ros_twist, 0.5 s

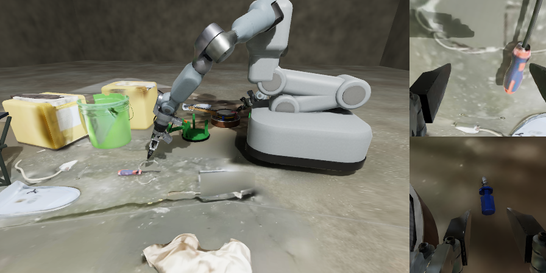R 152 -547 57, 64 -45 -62, -57 -82 0, 37. L 528 409 91, 42 9 -90, -34 94 -6, 74. Camera 43 1275 603, 20 -89 -40, -98 -22 0

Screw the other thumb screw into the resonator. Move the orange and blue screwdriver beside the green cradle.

right_twist: {linear: {x: -0.002, y: 0.000, z: -0.001}, angular: {x: 0.00, y: 0.00, z: -0.01}}
right_gripper: {position: 0.038}
left_twist: {linear: {x: 0.038, y: 0.086, z: -0.018}, angular: {x: 0.16, y: -0.17, z: -0.07}}
left_gripper: {position: 0.073}
